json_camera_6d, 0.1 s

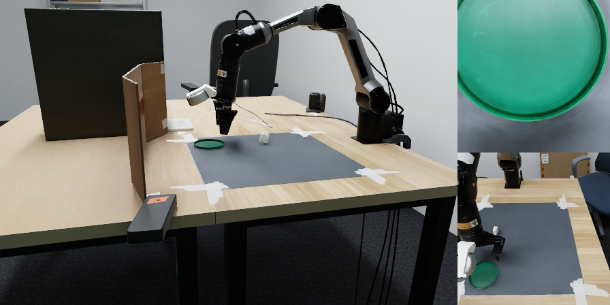R -20 -78 1012, -11 95 30, -12 -31 94, 99. Camera 300, 0 -95 -31
{"arm": {"position": [-0.020, -0.078, 1.012], "rotation": [-0.986, -0.071, -0.149, -0.120, -0.313, 0.942], "gripper": 0.099}}

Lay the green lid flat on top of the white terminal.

{"arm": {"position": [-0.030, -0.073, 1.008], "rotation": [-0.983, -0.083, -0.161, -0.128, -0.310, 0.942], "gripper": 0.099}}
